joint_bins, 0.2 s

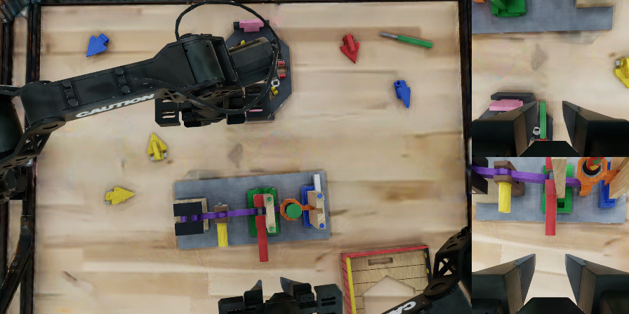R joints 30 135 127 -84 20 -65, -170 -39 121, 31 14 -94, 11 -99 -11, 33. L joints 20 126 104 -70 10 -73, 111 53 88, -18 -5 -98, -6 100 -5, 29. Camera 3 -4 870, 5 3 -100, 0 -100 -3

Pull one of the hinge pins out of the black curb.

128 128 128 128 128 128 107 138 150 148 133 102 139 91
